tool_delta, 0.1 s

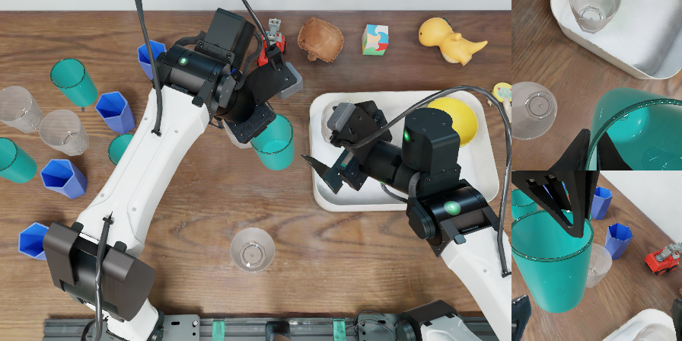R 116 637 276, -69 45 57, 56 -18 81, 91. L 19 661 315, 46 88 16, 51 -12 -85, 6. Camera 906, 1 95 32, 100 -1 0

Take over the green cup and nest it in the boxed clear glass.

R500485501495501508501 L509501504500502489494
